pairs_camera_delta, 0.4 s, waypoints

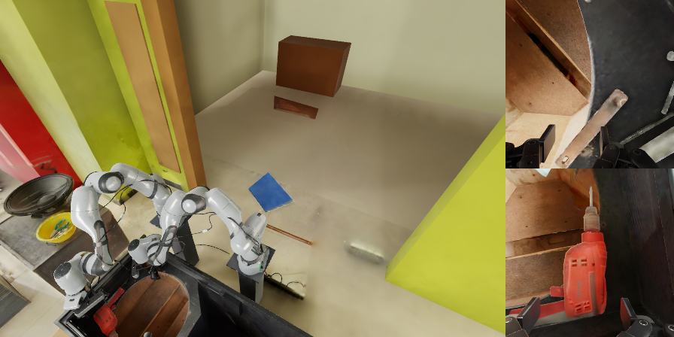R -809 735 1231, 8 83 55, -63 47 -62, 89. L -599 670 1502, 11 74 66, -32 -60 73, 55. Camera 1507, 0 -75 -66

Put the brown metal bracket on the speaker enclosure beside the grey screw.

R: position x=+0 y=+0 z=+0 | L: position x=+2 y=-10 z=+7 rotation rx=+1.4 ry=-1.3 rz=+1.8 grip=-1
